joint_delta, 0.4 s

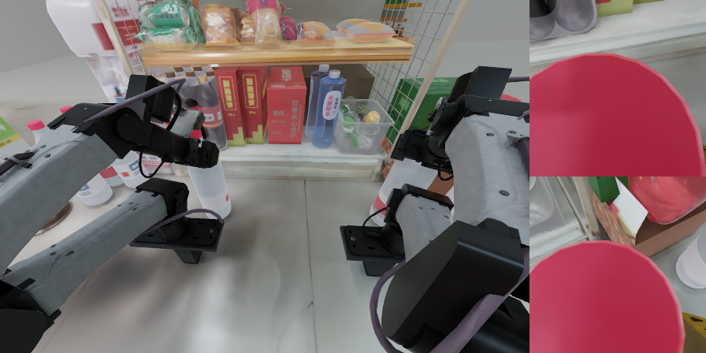R joints -28 21 25 -49 0 0, 163 -336 254, 63 -33 -70, -47 -88 0, 75. L joints -12 14 26 -57 -1 -1, 159 221 253, 69 -13 -71, -18 -98 0, 74. Camera -246 1 549, 74 9 -67, 8 -100 -4

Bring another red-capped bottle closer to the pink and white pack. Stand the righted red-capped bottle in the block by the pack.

R499497515549495495460 L506496515549502506459
